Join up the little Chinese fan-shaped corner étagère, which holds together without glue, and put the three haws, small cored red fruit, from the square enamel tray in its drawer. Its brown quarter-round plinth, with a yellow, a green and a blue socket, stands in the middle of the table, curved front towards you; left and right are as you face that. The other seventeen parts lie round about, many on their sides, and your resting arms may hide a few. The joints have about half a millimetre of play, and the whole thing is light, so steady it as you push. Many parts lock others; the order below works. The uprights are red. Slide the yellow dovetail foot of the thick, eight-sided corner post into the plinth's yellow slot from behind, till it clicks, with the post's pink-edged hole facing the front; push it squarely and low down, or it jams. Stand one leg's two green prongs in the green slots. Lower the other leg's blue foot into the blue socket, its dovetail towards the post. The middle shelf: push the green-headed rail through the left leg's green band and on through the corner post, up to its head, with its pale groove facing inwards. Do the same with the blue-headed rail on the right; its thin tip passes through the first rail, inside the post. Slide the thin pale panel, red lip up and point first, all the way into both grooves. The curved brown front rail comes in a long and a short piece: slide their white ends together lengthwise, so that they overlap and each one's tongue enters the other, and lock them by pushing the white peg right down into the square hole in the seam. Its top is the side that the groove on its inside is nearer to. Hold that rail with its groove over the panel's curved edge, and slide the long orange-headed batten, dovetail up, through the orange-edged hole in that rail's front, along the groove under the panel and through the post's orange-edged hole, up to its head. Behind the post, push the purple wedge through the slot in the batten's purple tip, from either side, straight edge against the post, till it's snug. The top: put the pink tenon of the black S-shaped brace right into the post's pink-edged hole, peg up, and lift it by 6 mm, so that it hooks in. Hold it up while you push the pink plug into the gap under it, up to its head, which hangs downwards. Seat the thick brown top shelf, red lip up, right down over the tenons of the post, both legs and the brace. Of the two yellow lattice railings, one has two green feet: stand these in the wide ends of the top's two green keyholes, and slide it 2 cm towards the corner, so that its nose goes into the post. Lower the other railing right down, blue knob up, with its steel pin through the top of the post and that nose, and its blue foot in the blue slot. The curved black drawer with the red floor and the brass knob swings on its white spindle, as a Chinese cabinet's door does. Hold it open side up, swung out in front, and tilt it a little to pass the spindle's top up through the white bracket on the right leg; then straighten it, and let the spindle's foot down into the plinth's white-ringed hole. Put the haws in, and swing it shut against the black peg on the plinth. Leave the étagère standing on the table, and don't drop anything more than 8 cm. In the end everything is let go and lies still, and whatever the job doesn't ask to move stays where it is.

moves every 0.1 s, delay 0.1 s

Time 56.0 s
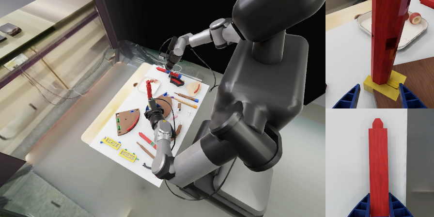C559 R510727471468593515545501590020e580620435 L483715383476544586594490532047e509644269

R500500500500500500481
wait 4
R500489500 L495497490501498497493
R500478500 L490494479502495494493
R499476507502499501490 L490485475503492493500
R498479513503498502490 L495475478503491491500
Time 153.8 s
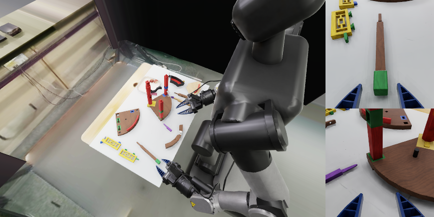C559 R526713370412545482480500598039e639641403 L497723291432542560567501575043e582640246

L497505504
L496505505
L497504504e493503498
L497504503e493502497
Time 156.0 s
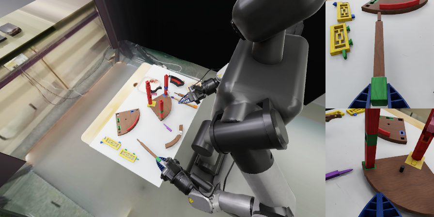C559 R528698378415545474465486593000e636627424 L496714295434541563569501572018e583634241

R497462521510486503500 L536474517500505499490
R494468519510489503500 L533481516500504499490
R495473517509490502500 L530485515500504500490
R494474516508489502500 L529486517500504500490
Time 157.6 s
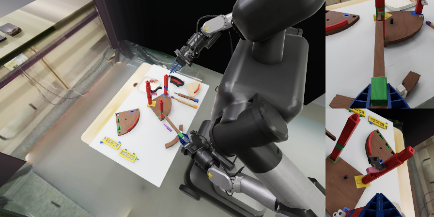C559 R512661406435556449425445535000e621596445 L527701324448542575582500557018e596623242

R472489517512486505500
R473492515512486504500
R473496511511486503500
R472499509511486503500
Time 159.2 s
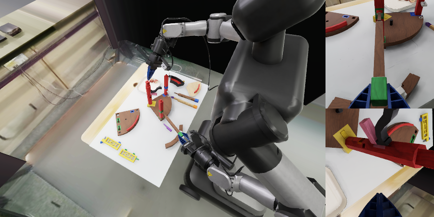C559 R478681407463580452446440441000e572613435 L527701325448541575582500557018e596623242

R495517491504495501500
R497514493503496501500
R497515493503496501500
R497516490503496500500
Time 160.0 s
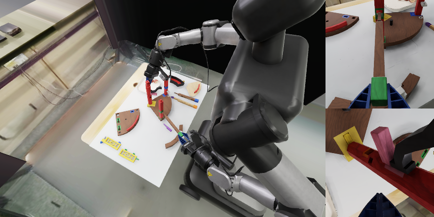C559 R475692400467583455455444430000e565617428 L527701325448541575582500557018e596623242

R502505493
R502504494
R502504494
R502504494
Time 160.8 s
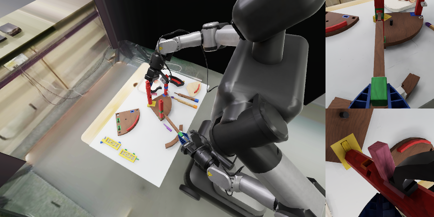C559 R476695396467583455455445430000e566620427 L527701325448541575582500557018e596623242

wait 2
L499500502
L497500503
L495500505
L495500506
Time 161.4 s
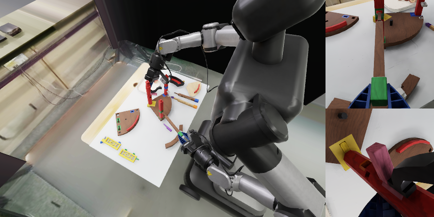C559 R476695396467583455455444430000e566620427 L526701326448541575582500557018e595624242

L496500506
L496500505
L495500505
L496501505
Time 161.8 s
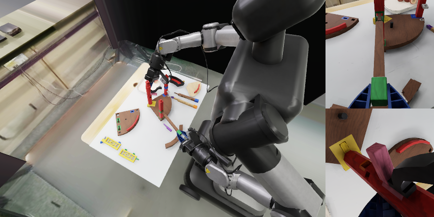C559 R476695396467583455455444430000e566620427 L525701328448541575582500557018e594625242

L498500503
hold
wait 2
L495501506
L492501511
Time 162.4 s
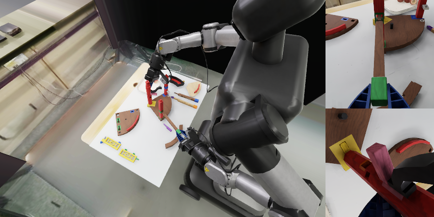C559 R476695396467583455455444430000e566620427 L524701329448542575582500557018e593626242

L493499510
L494499508
L495500507
L495499507
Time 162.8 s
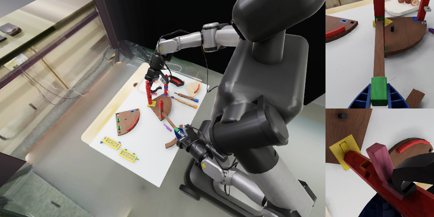C559 R476695396467583455455444430000e566620427 L521701333448542575582500557018e591629242

L497500504
L497500504
L497500505
L496500505
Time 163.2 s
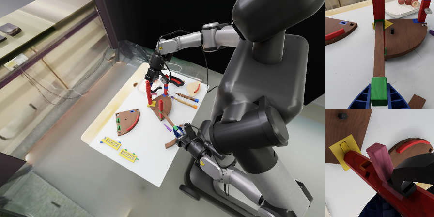C559 R476695396467583455455444430000e566620427 L520701335448541575582500557018e589631243

L496500505
L497500504
L499500502
hold
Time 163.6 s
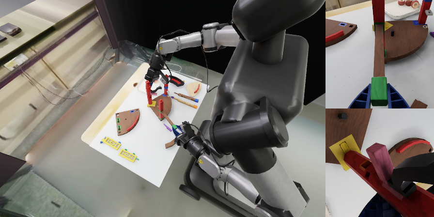C559 R476695396467583455455444430000e566620427 L519701336448541575582500557018e588632243

hold
hold
L494500508
L489500516
L486500519
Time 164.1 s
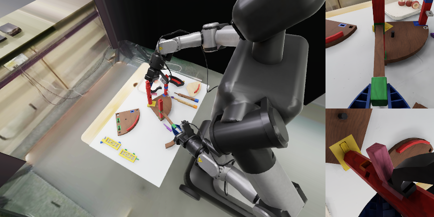C559 R476695396467583455455444430000e566620427 L517701338448542575582500557018e586634243

L486500520
L488500518
L490500516
L492500513
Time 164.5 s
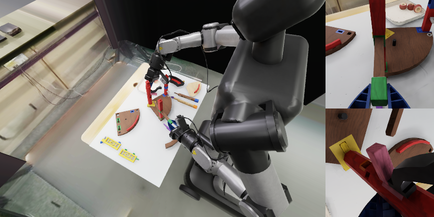C559 R476695396467583455455444430000e566620427 L512702345448542575582500557018e580640245

L495500507
L496500506
L496500506
L496500507
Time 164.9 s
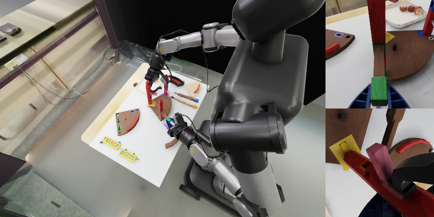C559 R476695396467583455455444430000e566620427 L510702349448541575582500557018e577642246

L496500506
L496500506
L496500506
L497500506
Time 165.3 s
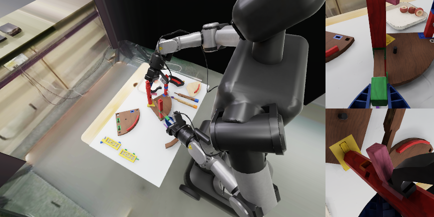C559 R476695396467583455455444430000e566620427 L508702351448541575582500557018e575644247

L498500503
hold
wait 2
L499500502
L498501503501500500490
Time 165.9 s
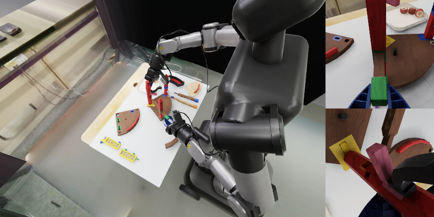C559 R476695396467583455455444430000e566620427 L508702352448541575582500557018e574645247

L498501504
L497500504
L497500503
L497500504
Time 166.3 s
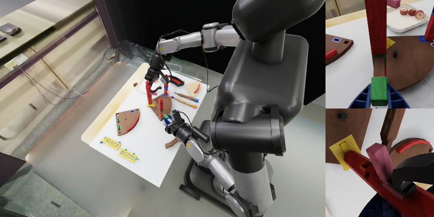C559 R476695396467583455455444430000e566620427 L507702353448541575582500557018e573646248

L497500505
L498500505
L499500502
L500500501
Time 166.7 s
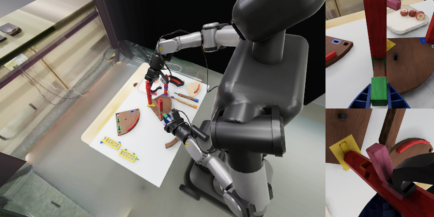C559 R476695396467583455455444430000e566620427 L506702355448541575582500557018e572647249

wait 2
L498501504
L495501507
L495500508
L496500506
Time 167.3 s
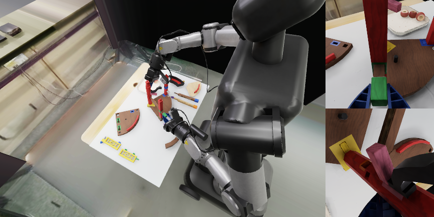C559 R476695396467583455455444430000e566620427 L504702356448541575582500557018e570648250

L497500506
L497500504
L497500505
L497500505
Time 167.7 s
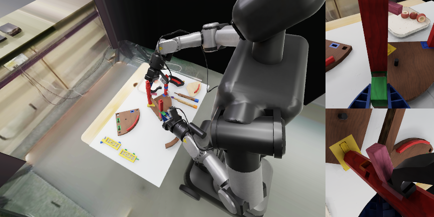C559 R476695396467583455455444430000e566620427 L503702358448541575582500557018e568649251

L498500504
L499500502
hold
hold
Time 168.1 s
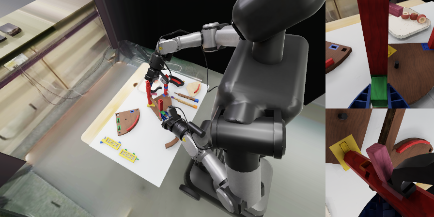C559 R476695396467583455455444430000e566620427 L502702360448541575582500557018e567650252

hold
R498492513 L501500500
R495484525 L501500499
R494481528498505500540 L501500499500500500514
R496482520494508499540 L501500499500500500514
R500483519491510498531 L509495488500500500512
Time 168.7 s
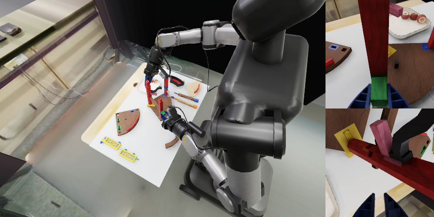C559 R475689403467582453453442434021e565617429 L502702360448541575582500557024e568649252

R501481522490512498511 L517489476
R501486518493509499500 L514493477
R504486518492510498500 L506498488
R507482520489513497500 L501499496
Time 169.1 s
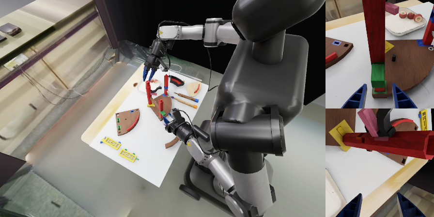C559 R475683409462576448443436449042e568616432 L507699353449541576582499557031e573645247

R511480525489515497500
R513481522490515496500
R517484520490515496500
R520485519491515497500
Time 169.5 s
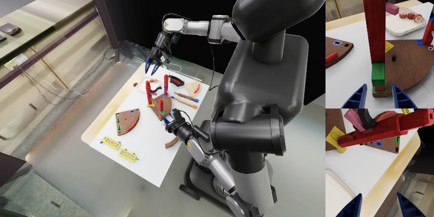C559 R480675418454570445430433474042e577614437 L507698353448541575582499557031e573645247

R526489518492516496500
R528490516492516496500
R532494513493516496500e548499509
R535496512494516496500e550496506
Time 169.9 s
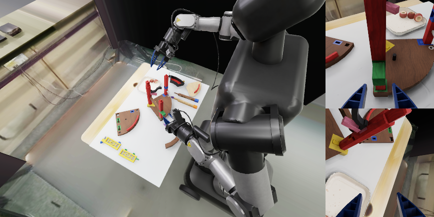C559 R490670424445566448423436500042e592613442 L507698353448541575582500557031e573644246

R524498506496510497500
R525500504497509497500
R530500504496513498500
R529503505498510497500
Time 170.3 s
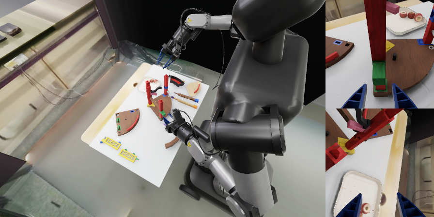C559 R500668427439564454422440519042e608611444 L507699353448541575582500557031e573644246

R530505501498509497500
R532504501498512498500
R535507500498512497500
R535508498498511497500
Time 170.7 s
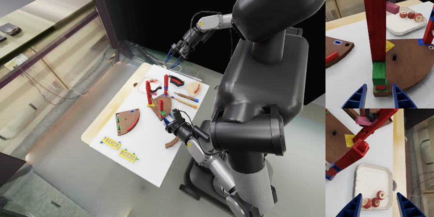C559 R512670428434565462425443534042e623603443 L507699353448541575582500557031e573644246

R536509498498511498500e533478491
R538511496498512498500e530477490
R537513495498512498500
R538514493498511498500
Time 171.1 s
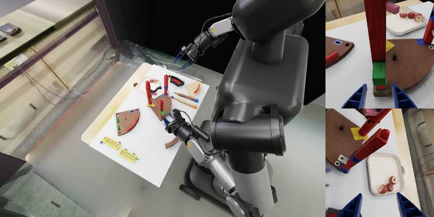C559 R526673428429565473431446548042e635594440 L507699353448541575582500557031e573644246

R538514493498512498500
R524510494499507499500
R524511492499506499500
R527512494499510501500
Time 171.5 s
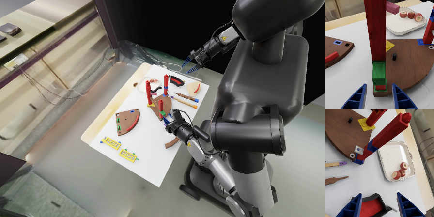C559 R537677426426565482439447559042e640584438 L507699353448541575582500557031e573644246

R537518489497512499500
R536519487497512499500
R534519487497512500500
R532519487496513501500
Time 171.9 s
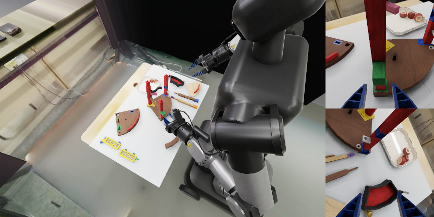C559 R550683423423564493450448569042e643582436 L507699353448541575582500557031e573644246

R530519487496514502500
R529520486496514503500
R526519488496512502500
R525520488495513502500
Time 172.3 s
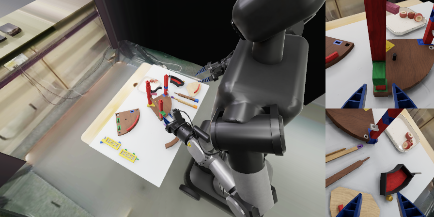C559 R561690418421561504465450579042e654591426 L507699353448541575582500557031e573644246

R523522487494515504500
R519519488495512503500
R517519487495512503500
R517522485493515505500
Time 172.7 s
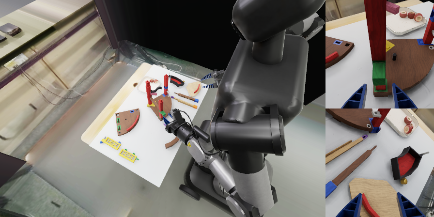C559 R569697413419557514483455587042e661600414 L507699353448541575582500557031e573644246

R516527481490516505500
R511525482490515505500
R505523482490515506500
R503522482490515506500
